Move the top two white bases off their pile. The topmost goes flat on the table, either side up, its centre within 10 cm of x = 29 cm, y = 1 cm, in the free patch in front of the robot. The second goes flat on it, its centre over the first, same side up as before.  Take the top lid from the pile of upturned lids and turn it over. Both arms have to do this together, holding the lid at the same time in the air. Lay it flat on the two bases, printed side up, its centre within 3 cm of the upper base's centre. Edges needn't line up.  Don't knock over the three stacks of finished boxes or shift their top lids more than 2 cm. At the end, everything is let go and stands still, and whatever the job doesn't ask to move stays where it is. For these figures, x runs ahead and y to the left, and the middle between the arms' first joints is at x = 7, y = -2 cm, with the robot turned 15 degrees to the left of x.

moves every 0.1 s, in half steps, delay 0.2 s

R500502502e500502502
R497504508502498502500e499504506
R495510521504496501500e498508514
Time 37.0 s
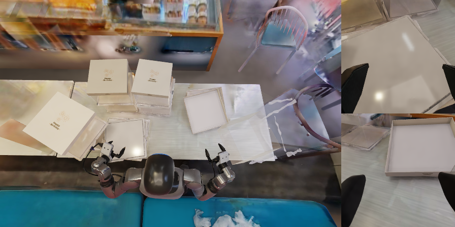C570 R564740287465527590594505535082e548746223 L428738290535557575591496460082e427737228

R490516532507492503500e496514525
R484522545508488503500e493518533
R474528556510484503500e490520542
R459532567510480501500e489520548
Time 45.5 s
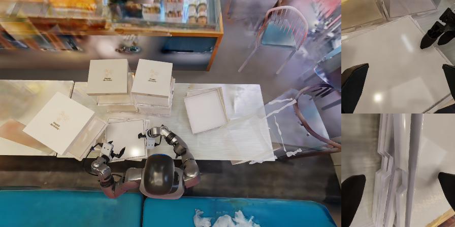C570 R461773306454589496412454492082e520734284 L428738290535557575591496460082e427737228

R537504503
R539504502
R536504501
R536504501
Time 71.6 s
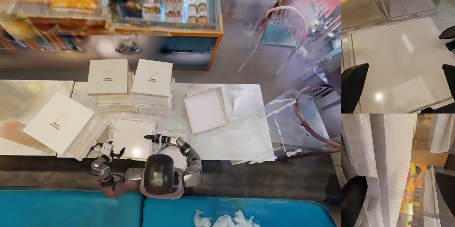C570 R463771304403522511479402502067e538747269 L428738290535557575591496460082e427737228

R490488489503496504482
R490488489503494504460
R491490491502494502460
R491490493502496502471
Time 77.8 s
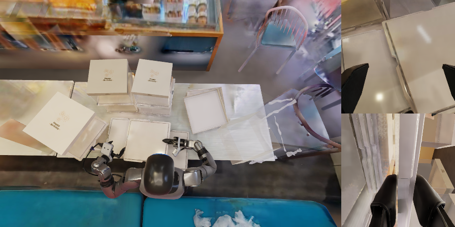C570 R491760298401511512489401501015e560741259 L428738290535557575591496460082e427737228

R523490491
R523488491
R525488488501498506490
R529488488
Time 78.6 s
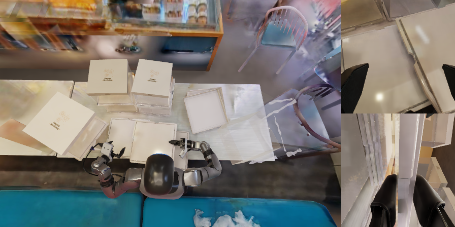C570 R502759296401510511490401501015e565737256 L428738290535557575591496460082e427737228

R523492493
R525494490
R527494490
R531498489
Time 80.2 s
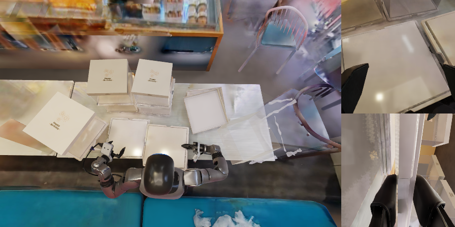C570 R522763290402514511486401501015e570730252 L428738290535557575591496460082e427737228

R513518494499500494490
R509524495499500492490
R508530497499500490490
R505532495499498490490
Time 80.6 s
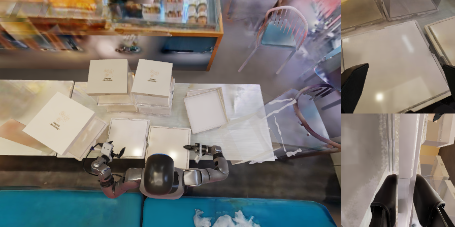C570 R525766289402518511482402501015e570730252 L428738290535557575591496460082e427737228

R504516497499498490515
R505502495499498490515
R503504495497498478528e514470498
R498504498496500470517e516466496
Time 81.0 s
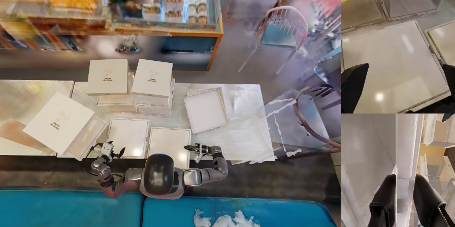C570 R526770289404525510475403501027e571729252 L428738290535557575591496460082e427737228

R494516499495500462522
R490520497495500462514
R496518501496500460516
R500516498496500458509
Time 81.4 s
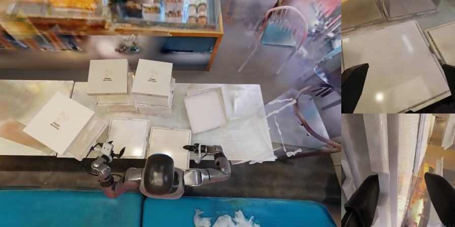C570 R526773289412546510454411504056e573725252 L428738290535557575591496460082e427737228

R506508499496500458507
R510504497495500462500
R518500497496500470500
R524498497497500480500
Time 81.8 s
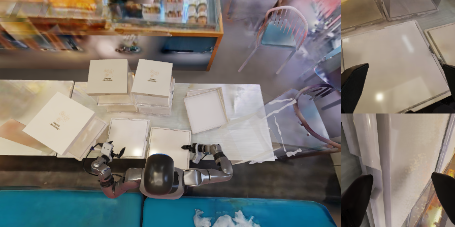C570 R527776288427568508433426506067e574721251 L428738290535557575591496460082e427737228

R530498498500500486500
R532498497501500490500
R522500497499500492500
R524502497499498492500
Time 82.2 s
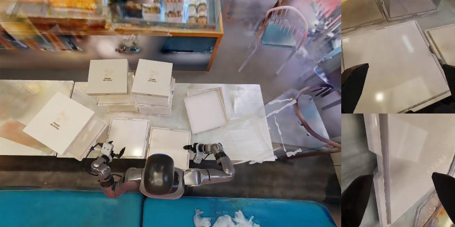C570 R532776288434575507425434507067e575718251 L428738290535557575591496460082e427737228

R528502496499500494500
R526484496
R518468497
R504442499500498500486
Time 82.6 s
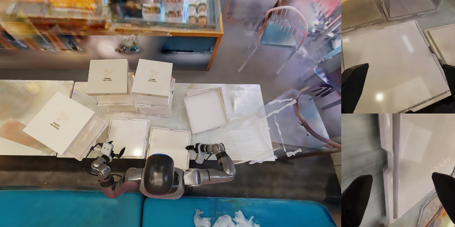C570 R536776287437577507423437507067e575714251 L428738290535557575591496460082e427737228

R492424501500498502486
R500410498499500494478
R508404497498500488485
R504434501499500492492
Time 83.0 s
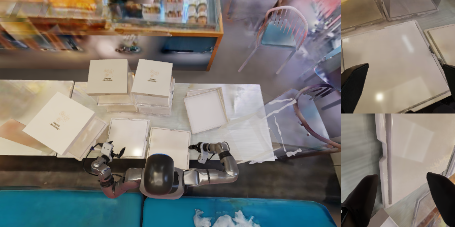C570 R538765287440579506421439507048e575704251 L428738290535557575591496460082e427737228

R493466505
R490492503
hold
hold
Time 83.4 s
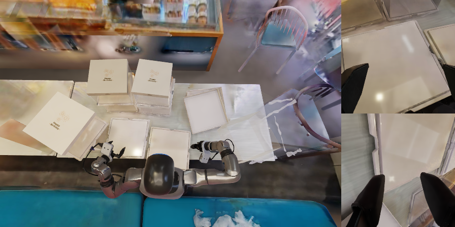C570 R539757287443582506419442507040e573694251 L428738290535557575591496460082e427737228

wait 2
R501502504502502500500e500498500
R504504514506504497500e500502500
R508508527511508494500e502506500
R513508545517514490500e504512499
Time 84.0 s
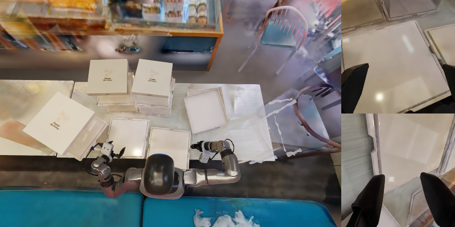C570 R539757287443582506418443507040e573694251 L428738290535557575591496460082e427737228

R517510560522520487500e506518499
R523510574526526484500e506522501
R530506583528532482500e506526501
R539506585528538482500e507528503
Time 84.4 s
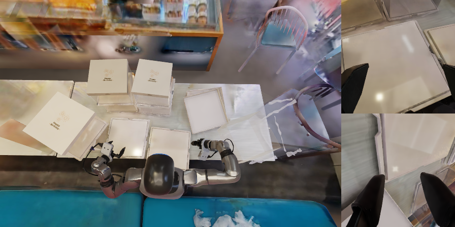C570 R541759296450584521415447509040e574697251 L428738290535557575591496460082e427737228

R547506584524546482500e507530503
R551500586523550480500e505532507
R556500577516556484500e503534510
R560502564510560486500e501536510
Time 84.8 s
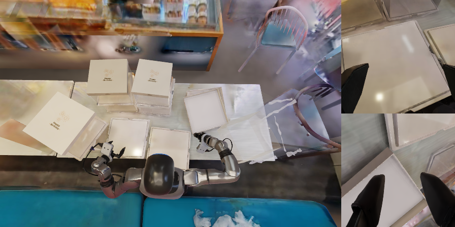C570 R547759311467583545414454522040e575703251 L428738290535557575591496460082e427737228

R560502552505562489500e500536512
R560504540499564492500e498536514
R552506527493564495500e496534517
R546512512488562498500e494532517
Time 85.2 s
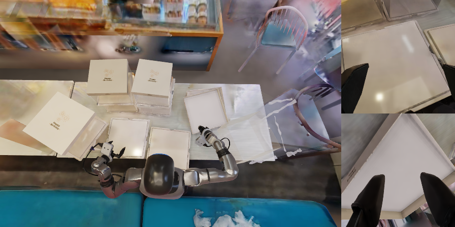C570 R557760321491583555424459550040e575709253 L428738290535557575591496460082e427737228

R536516499484558500500e494530517
R527518488480552505500e492526517
R516516482479548507500e492524517
R509516478479542507500e492520517
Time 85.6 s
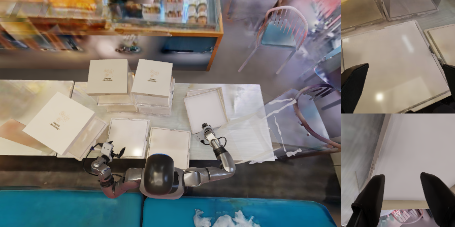C570 R563764322509588546446466577040e574715257 L428738290535557575591496460082e427737228

R501514480479536507500e492518515
R497510480483528507500e494514513
R496506484487520506500e495510509
R499502490492512503500e497506505
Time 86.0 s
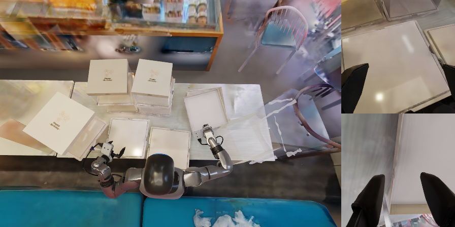C570 R563767318513594530467475591040e573718259 L428738290535557575591496460082e427737228

R496496499e499502504
R499494504
R499492506
R499492506
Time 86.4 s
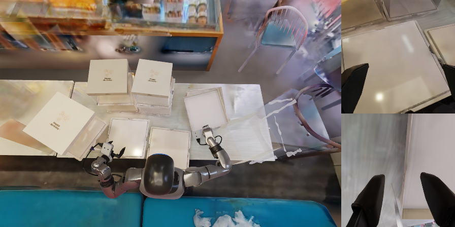C570 R563768316513596525472479594040e572720260 L428738290535557575591496460082e427737228

R499494506
R499494506
R499494506
R501494506
R499494506
R499494506
R499494506
R501494504
R501496504
R501496504
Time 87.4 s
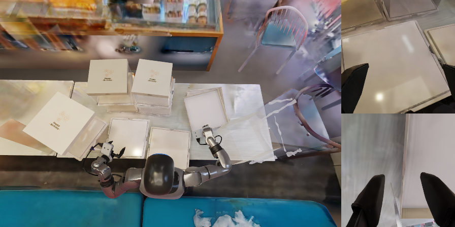C570 R563768316513596526472479594040e572720260 L428738290535557575591496460082e427737228

R501496504
R501496504
R501496504
R501496504
R501496504
R501496504
R501496504
R500496502
R500496502
R500496502
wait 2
R503508508 L512500502502502498493
R502518514 L523500505503504493493
R505528518 L535502507503506492500
R504530514 L535502505501508492500
R505530509 L535502505501508492500e500500498
R505530507 L535502507501508492500e500500498
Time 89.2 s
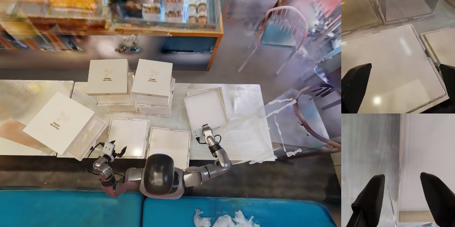C570 R563771319513596527472478593040e571722262 L433738291539554575590494457075e427738229

R505530507 L539502506501508490500
R505528509 L537502507503508490500
R503522508500498498490 L537502507501508490500
R503518504500498498490 L537504507501506490500
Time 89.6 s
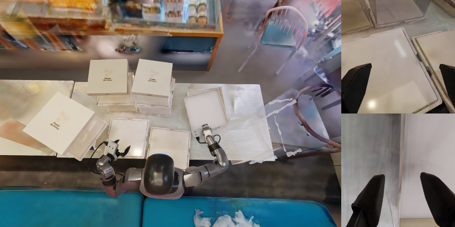C570 R564776320513596527473478594040e570724263 L438739292544551574588490454075e428739230

R502514502500498498495 L538502509501506492500
R501514504 L535504507501506492500e503502504
R500510502498500500469 L535504507499508492500e498500502
R498506500498500500469 L539502506500510488500
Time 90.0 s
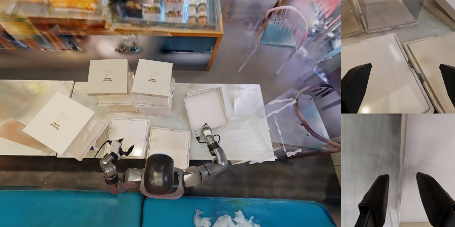C570 R565778321513595527472478593031e569725263 L443739294548548574587487452075e429742233

R498502500500498500483 L538500509500508488500
R496502499 L535502507499506490500
L537504507499508490500
R498500498 L537504507499508490500e503506510
